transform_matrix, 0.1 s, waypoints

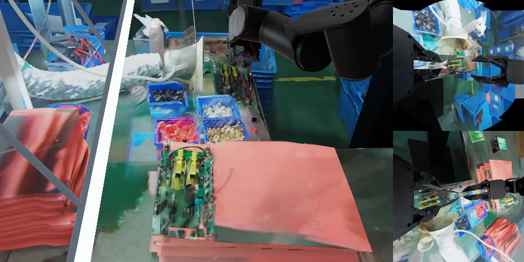R 329 -109 218, 9 51 -85, 99 -16 1, 61. L 330 30 177, 1 -71 -71, -100 -2 0, 22. Camera 389 1112 800, 6 -76 -64, -100 -7 0
right matrix: 0.132 0.987 0.090 0.329 0.844 -0.159 0.512 -0.109 0.520 0.009 -0.854 0.218; gripper: 0.061
left matrix: 0.013 -1.000 0.014 0.330 -0.707 -0.019 -0.707 0.030 0.707 -0.001 -0.707 0.177; gripper: 0.022

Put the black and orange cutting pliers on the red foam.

right matrix: 0.170 0.979 0.115 0.332 0.826 -0.205 0.526 -0.126 0.538 0.006 -0.843 0.224
left matrix: 0.039 -0.999 0.034 0.329 -0.709 -0.052 -0.703 0.055 0.704 0.004 -0.710 0.176; gripper: 0.000
